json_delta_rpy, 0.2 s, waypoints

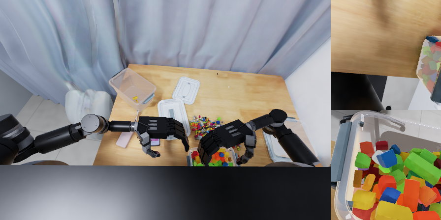R 252 -301 201, -97 26 -2, 19 66 -72, 106, tips -36 85 167, 35 199 218, 31 226 194, 30 242 161. L 290 12 221, -86 -51 -8, -46 67 58, 107, tips -30 -94 161, 32 -207 205, 26 -233 180, 24 -250 148. Base. Camera 114 1 914, 50 1 -86, 1 -100 0

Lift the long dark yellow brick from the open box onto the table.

{"right": {"position": {"x": 0.2, "y": 0.0, "z": 0.1}, "rotation": {"roll": 0.0, "pitch": -0.1, "yaw": 0.1}, "thumb": {"thumb_x": 0.0, "thumb_y": -0.6, "thumb_z": 0.9}, "index": {"index_x": 0.5, "index_y": 0.3, "index_z": 0.2}, "middle": {"middle_x": 0.8, "middle_y": 0.4, "middle_z": 0.3}, "ring": {"ring_x": 0.2, "ring_y": -0.2, "ring_z": -0.2}}, "left": {"position": {"x": -41.1, "y": -17.4, "z": 8.1}, "rotation": {"roll": 1.2, "pitch": 1.9, "yaw": -1.3}, "grip": 0.87, "index": {"index_x": -1.0, "index_y": 0.5, "index_z": -0.3}, "middle": {"middle_x": -1.0, "middle_y": 0.5, "middle_z": -0.2}, "ring": {"ring_x": -1.0, "ring_y": 0.5, "ring_z": -0.2}}}
